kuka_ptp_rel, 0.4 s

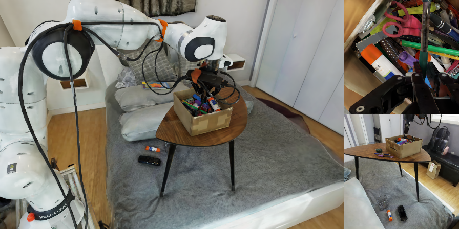R joints -6 18 1 -91 9 114 -35, 677 -31 117, 8 12 -99, -46 89 7, 10. Camera 138 -533 552, 47 66 -58, 81 -58 -1

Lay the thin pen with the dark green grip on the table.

PTP_REL {A1 0.03, A2 11.66, A3 -0.40, A4 21.26, A5 2.31, A6 -12.88, A7 16.42}
GRIP(0.2)
